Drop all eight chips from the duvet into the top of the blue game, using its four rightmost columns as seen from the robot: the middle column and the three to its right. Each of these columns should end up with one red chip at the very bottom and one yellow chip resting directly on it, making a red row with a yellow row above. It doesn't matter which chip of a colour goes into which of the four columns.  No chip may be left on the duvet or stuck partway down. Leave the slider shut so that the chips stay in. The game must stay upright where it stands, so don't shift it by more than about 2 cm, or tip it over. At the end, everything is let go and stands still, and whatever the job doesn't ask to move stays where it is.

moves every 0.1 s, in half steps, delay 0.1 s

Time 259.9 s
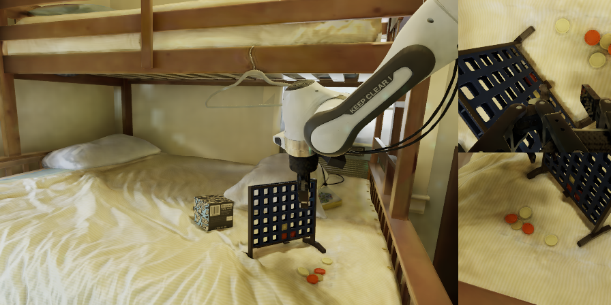C510 R559572448519593531481534408040e618455351

R523556456487458460500
R522554461486458458500
R522554461486458458500
R521554463486458458500
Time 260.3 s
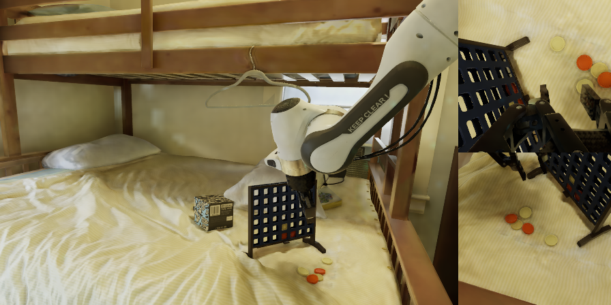C510 R562580443531590531506531405040e614457353

R518556466488458458500
R519556470488460458500
R517556470488460458500
R514556475486460458500
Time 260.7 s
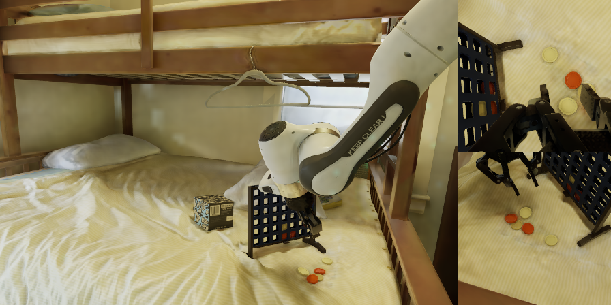C510 R564589439542584535531523408040e608461355

R513556478486460458500
R510556483486460458500
R506554486489462460500
R504538491491472469500
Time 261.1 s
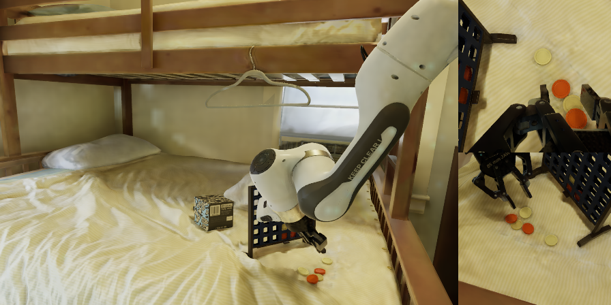C510 R566599435551576540551510415040e602466357

R502534493492476473500
R503526497492480477500
R503522497492482479500
R503520497493484481500
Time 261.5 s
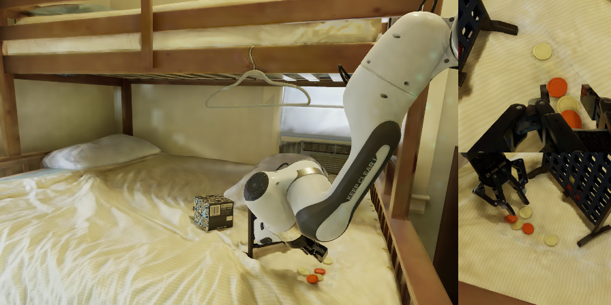C510 R566605434554571544562501422040e597470359

R503512497494488485500
R503510497496490487500
R503508497497490488500
R503510497497490488500
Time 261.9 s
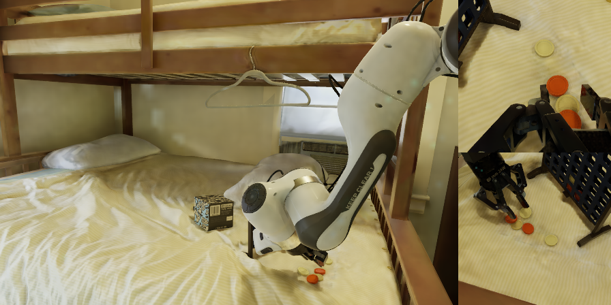C510 R566608434556569546566497425040e594473360

R503512497494490487500
R503510497495492489500
R503504497495496491500
R502498499498498492500
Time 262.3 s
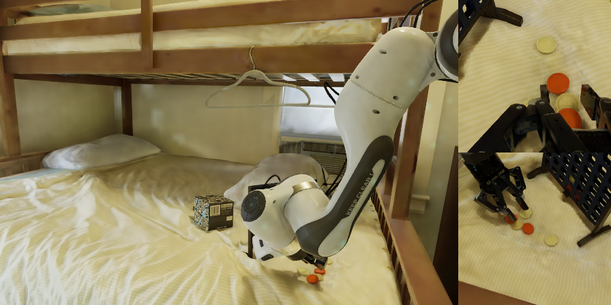C510 R566611434556568548569494428040e593474360

R502494499498498494500
R501492498496498495500
R503492497496498495500
R503494497
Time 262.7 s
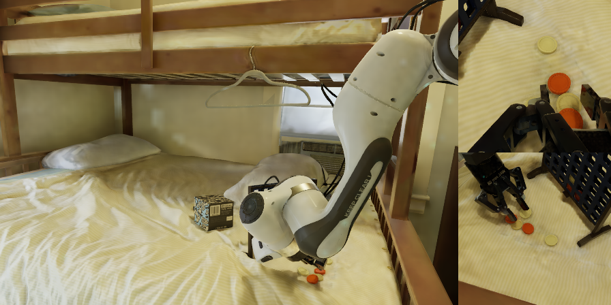C510 R566611434557567548569493428040e592475360

R503496495
R500498494
R501498496
hold
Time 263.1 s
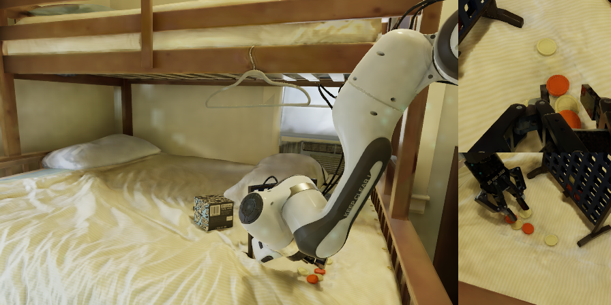C510 R566610434558566548570491429040e592475360

hold
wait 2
R513510509495502504500
R521520517493502506500
R521522517491502507500
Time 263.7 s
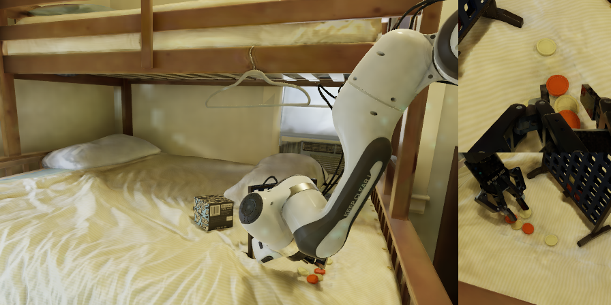C510 R567610435558566548570490429040e593475361

R521530515493500506500
R518532512495500505500
R514536506
R512534507
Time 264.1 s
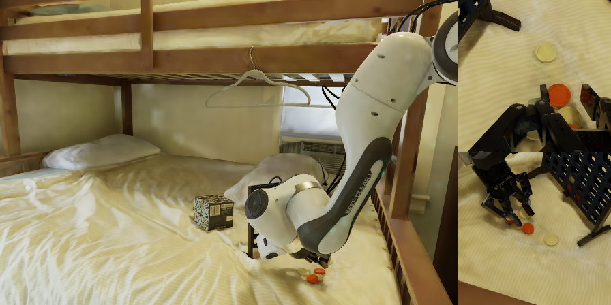C510 R570612437558568545568490428040e594475363

R510534507
R508532508
R507532510
R503530510
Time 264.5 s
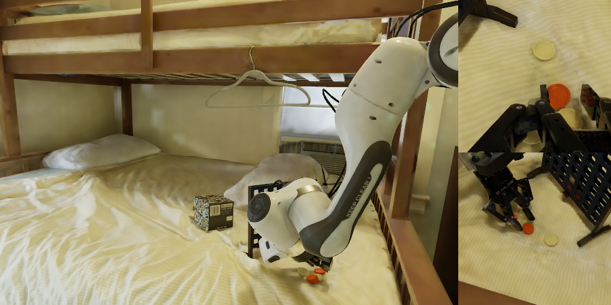C510 R572615437558569544568489428040e594477364

R501528510
R499524511
R497520511503496503500
R495516512504496505500
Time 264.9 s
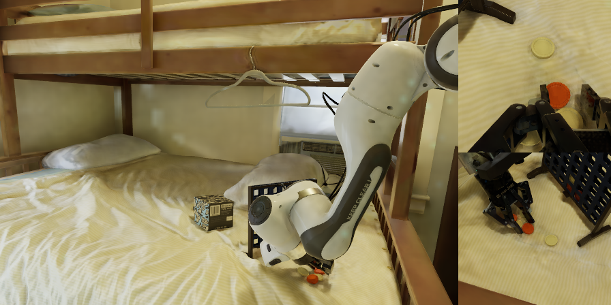C510 R573617437558569543568488428040e593477365

R495516512504496505500
R495514512504498505460
R497514511503498503460
R498514509503498503463
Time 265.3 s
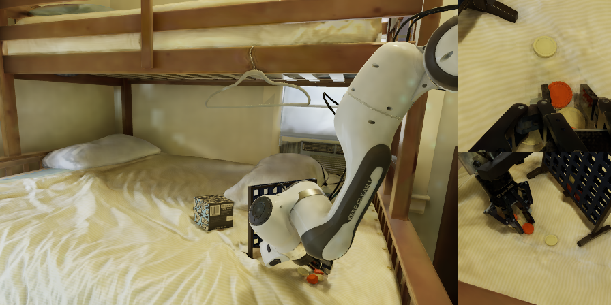C510 R572617438557569544569488429033e593478365

R499512504503500503472
R498514501501500502481
R497514497499500502490
R500510494
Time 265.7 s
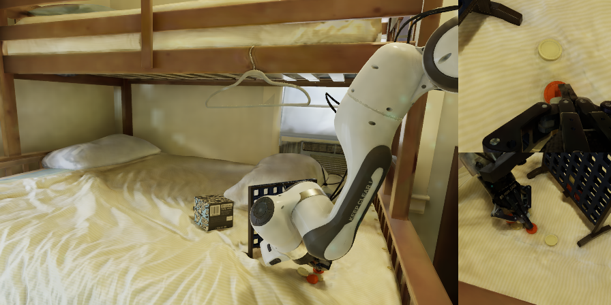C510 R572618439556569546570490429001e593478365

R500508494
R500508494
R500508494
R500506494
R500506494
R500506494
R500506494
R500506494
R500506494
R500506494
R500506494
R500506494
R500506494
R500506494
R500506494
R500506494
R500506494
R500506494
R500506494
R500506494500500500540
R500506494500500500540
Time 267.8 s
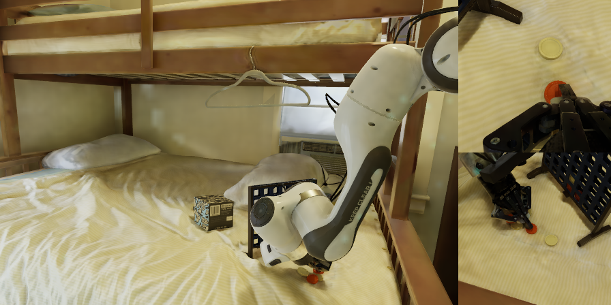C510 R572618439556569546570490429000e593478365

R500506494500500500538
R500506494500500500529
R499504496500500500520
R497504497500500500512
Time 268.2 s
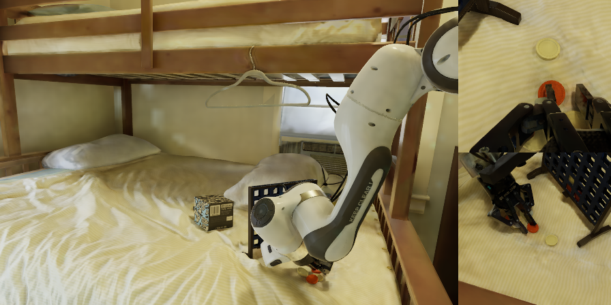C510 R573618439556569545569491428029e593478365

R495504497
R495502497
R495502497
R495502497
R495502497
R495502497
R495502497
R495502497
R490490494
R487476489
R477460484
R468446476
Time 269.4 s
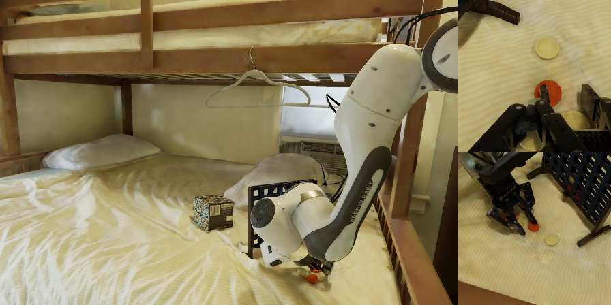C510 R573618439556569545569491428041e593478365

R462438469
R466430466
R481432476
R494438487
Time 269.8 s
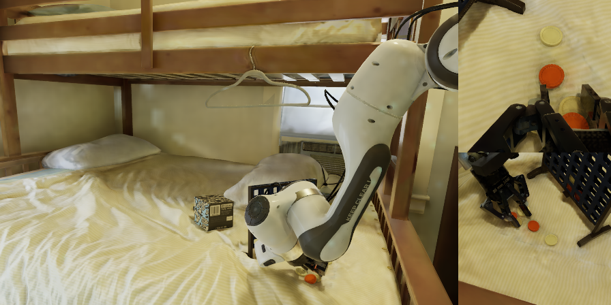C510 R567617435554570546570492429041e592477363

R505446495498502494500
R510452497498502494500
R512454497498502492500
R512454497498502492500
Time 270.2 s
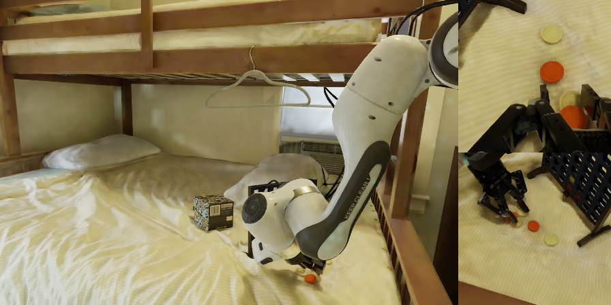C510 R566615435554570546570493429041e593476362

R507458496
R503468495
R503484495
R504496493
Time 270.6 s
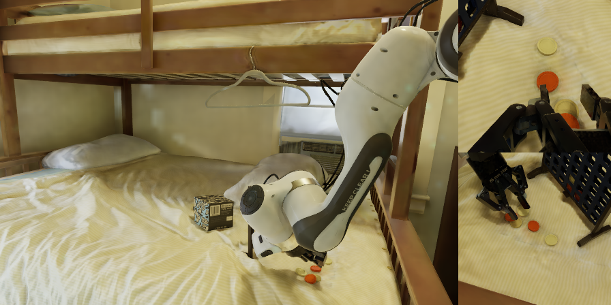C510 R566610435556569545569490428041e594474361

R505506495
R503508497
R500506500
R499504502
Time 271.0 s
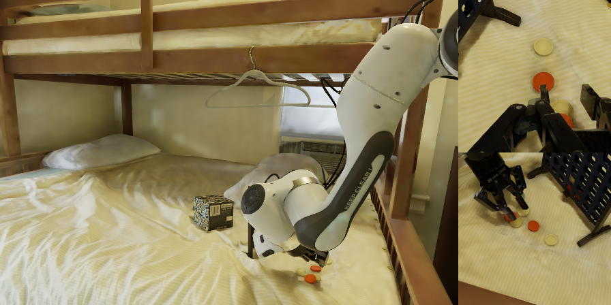C510 R567609434557569545569489429041e594473361

R497504503
R497504503
R497504503
R497504503
R497504503
R497504503
R497504503
R497504503
R494502510504500499507
R492500515508498498507
R491500519507498496505
R493504521509498495500
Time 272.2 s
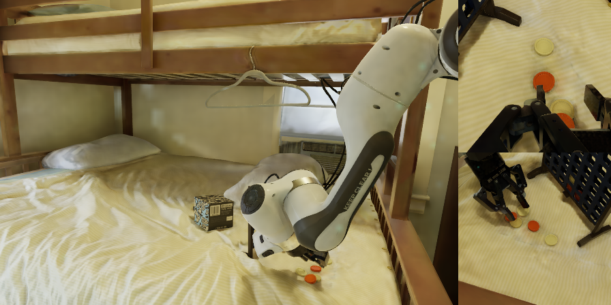C510 R567609434557569545569490428048e594474361

R494508522512498492500
R496510524514498490500
R498508521512498490500
R497504519509498493500
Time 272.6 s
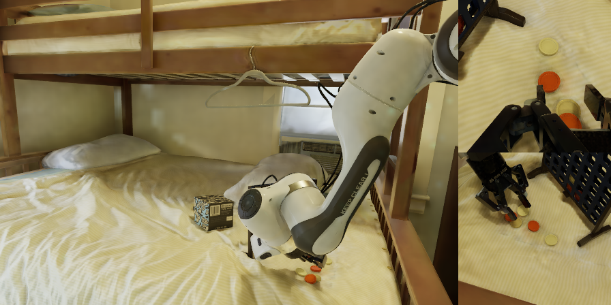C510 R566611435558567547569491428048e592475361

R499500517507498496500
R500494516507498496500
R502492514507498496500
R502492514507498496500
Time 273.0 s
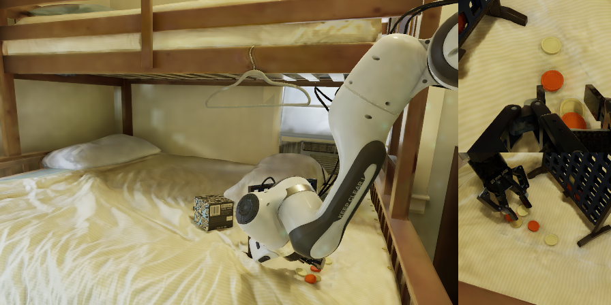C510 R565612436558566548569491428048e591477361

R501496510505500496500
R500498506
hold
hold
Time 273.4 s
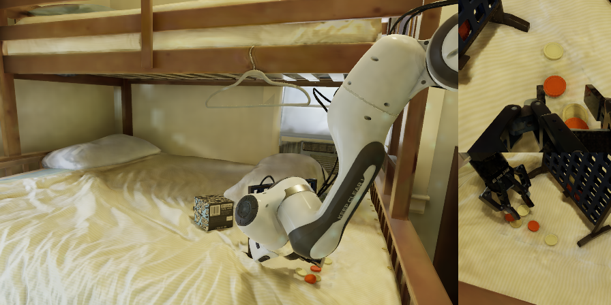C510 R565611437559564549569492428048e591477361

hold
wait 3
R511510509496500499500
R517520518494500500500
R518522520494500500500
